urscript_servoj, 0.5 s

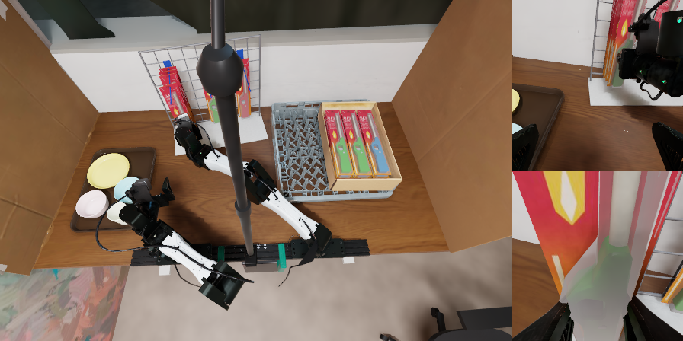R joints 53 159 140 7 33 5, 522 269 159, 93 32 -18, 33 -94 3, 36. L joints 53 20 8 -1 50 2, 223 337 200, 99 6 -13, 7 -99 12, 91. Camera -186 -19 976, 49 -1 -87, -4 -100 -1
servoj([0.9294, 2.7795, 2.4468, 0.1230, 0.5727, 0.0840]) # right
rq_move(154) # right
servoj([0.9230, 0.3412, 0.1390, -0.0213, 0.8795, 0.0322]) # left
rq_move(0) # left

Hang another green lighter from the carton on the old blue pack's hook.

servoj([0.9149, 2.8126, 2.5114, 0.0907, 0.5619, 0.0922]) # right
rq_move(255) # right
